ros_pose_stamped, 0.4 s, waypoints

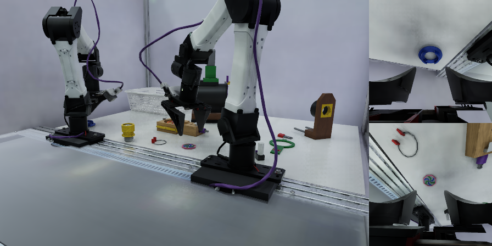R 129 -84 64, 10 24 -97, 93 -36 1, 80. L 142 436 64, 0 0 -100, -95 -33 0, 86. Camera -598 -497 284, 83 50 -23, 51 -86 0
right_pose: {position: {x: 0.1294, y: -0.0837, z: 0.0640}, orientation: {x: -0.817, y: -0.562, z: -0.111, w: 0.070}}
right_gripper: {position: 0.0802}
left_pose: {position: {x: 0.1424, y: 0.4364, z: 0.0645}, orientation: {x: -0.814, y: 0.581, z: -0.001, w: 0.001}}
left_gripper: {position: 0.0856}

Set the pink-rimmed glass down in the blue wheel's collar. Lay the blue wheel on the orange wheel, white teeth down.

right_pose: {position: {x: 0.1286, y: -0.0778, z: 0.0315}, orientation: {x: -0.817, y: -0.562, z: -0.110, w: 0.072}}
right_gripper: {position: 0.0805}
left_pose: {position: {x: 0.1426, y: 0.4364, z: 0.0361}, orientation: {x: -0.816, y: 0.577, z: -0.004, w: 0.000}}
left_gripper: {position: 0.0858}
